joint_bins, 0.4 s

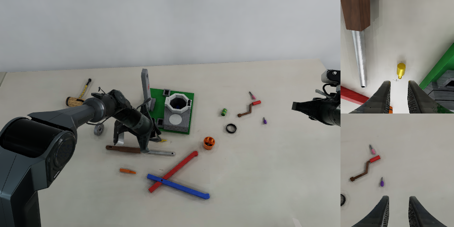R joints -12 72 -48 0 30 0, 332 -378 223, 66 -14 -74, -22 -97 -1, 23. L joints -15 125 -77 -44 45 -80, 365 53 44, 0 -50 -87, 100 0 0, 21. Camera -2 27 714, 56 -3 -83, -5 -100 0

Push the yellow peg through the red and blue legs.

128 128 128 128 128 128 60 128 128 128 128 128 128 50
